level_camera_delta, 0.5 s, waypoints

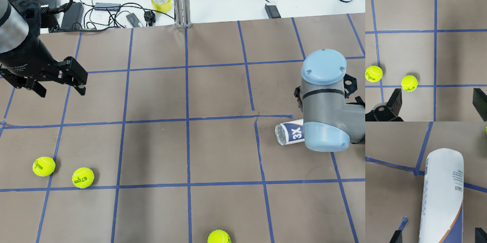R 352 689 307, 32 95 7, 31 -3 -95, 87. L -295 440 274, 1 100 1, 100 -1 2, 87. Camera 799, -6 91 41, 100 6 0

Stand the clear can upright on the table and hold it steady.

R512515486503511498500
